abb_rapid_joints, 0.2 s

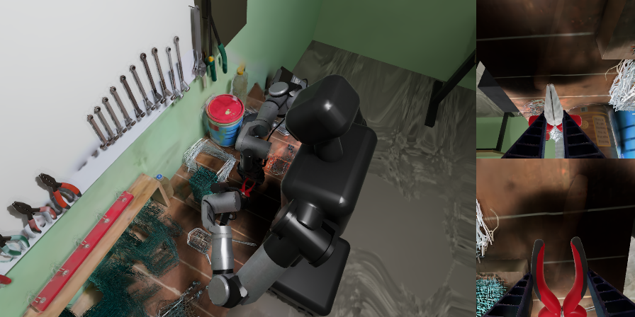R joints -74 -33 70 -116 -69 94 99, 247 -21 145, 0 -7 -100, -100 3 0, 57. L joints -24 50 -32 -127 69 76 -55, 248 54 141, -2 -50 -87, 100 -3 0, 18. Camera 41 475 1211, 25 -46 -85, -88 -48 0
T_ROB_R: MoveAbsJ [-73.8,-33.2,69.6,-116.4,-68.9,93.8,98.9], vmax, fine, tool0;
T_ROB_R: g_MoveTo 57.3;
T_ROB_L: MoveAbsJ [-24.3,49.6,-32.1,-127.1,68.9,75.8,-55.3], vmax, fine, tool0;
T_ROB_L: g_MoveTo 18.4;

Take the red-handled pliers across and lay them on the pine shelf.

T_ROB_R: MoveAbsJ [-73.8,-33.2,69.6,-116.3,-68.8,93.7,98.9], vmax, fine, tool0;
T_ROB_R: g_MoveTo 35.0;
T_ROB_L: MoveAbsJ [-24.3,49.7,-32.0,-127.0,69.1,75.7,-55.1], vmax, fine, tool0;
T_ROB_L: g_MoveTo 0.0;
